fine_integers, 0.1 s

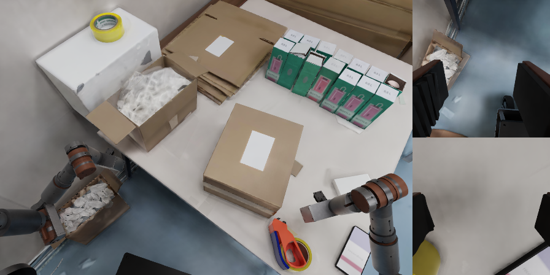R 429 -444 841, 16 -1 -99, 51 -86 9, 72. L 421 328 712, 23 1 -97, 5 -100 0, 46. Camera 133 -151 1678, 47 14 -87, 29 -96 1
42899,-44408,84070,29683,8231,2287,7200,42097,32759,71248,-31121,-720,-3616,4564

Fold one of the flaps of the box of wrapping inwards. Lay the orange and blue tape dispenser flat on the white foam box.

41438,-43306,84622,30237,7101,1296,7200,39715,26849,70289,-30835,-712,-5070,3073
